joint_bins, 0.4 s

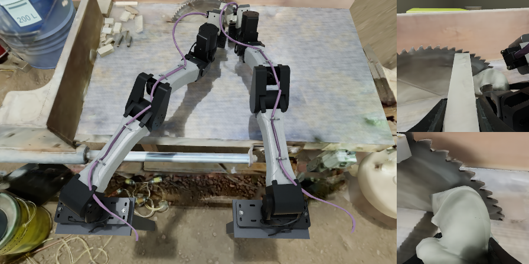R joints 4 175 147 7 -5 -2, 750 -189 26, 92 14 -37, 15 -99 0, 33. L joints -31 175 147 23 -17 -1, 677 -105 97, 96 -25 -8, -25 -97 -1, 23. Camera -63 -41 726, 41 0 -91, 2 -100 0

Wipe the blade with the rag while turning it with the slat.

128 128 128 128 128 128 0 128 99 61 168 130 129 0
